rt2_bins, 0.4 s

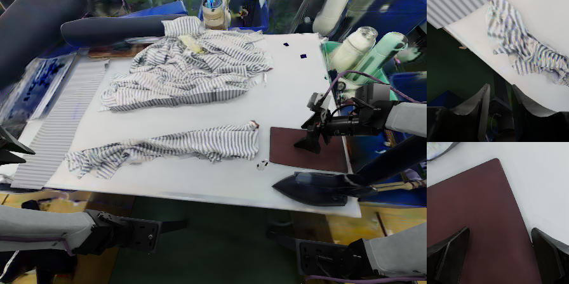R 361 -233 24, 25 74 -62, 91 -40 -11, 81. L 170 565 166, 19 8 -98, 77 -63 10, 27. Camera 72 2 566, 40 11 -91, 11 -99 -7

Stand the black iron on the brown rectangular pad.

0 123 126 160 126 126 129 21 128 128 128 128 128 128 172
